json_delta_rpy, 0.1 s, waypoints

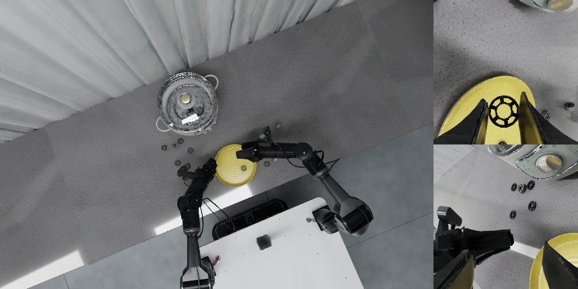R 421 -45 176, 38 83 -41, 27 -52 -81, 53. L 420 84 101, 43 -51 -74, 30 -70 65, 23. Camera 416 59 1185, 6 -3 -100, -39 -92 0

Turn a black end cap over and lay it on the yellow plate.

{"right": {"position": {"x": 13.6, "y": -7.5, "z": 59.0}, "rotation": {"roll": 16.0, "pitch": -1.2, "yaw": 0.4}, "grip": 0.55}, "left": {"position": {"x": -1.4, "y": -34.5, "z": 36.6}, "rotation": {"roll": -20.7, "pitch": 15.9, "yaw": 6.0}, "grip": 0.00}}
